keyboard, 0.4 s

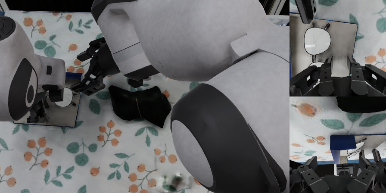R -170 787 471, -78 62 5, -8 -3 -100, 85. L -254 818 380, 0 100 -1, 7 -1 -100, 30. Camera 847, 0 89 46, 100 0 0

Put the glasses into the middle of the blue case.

R> r1 L> x1
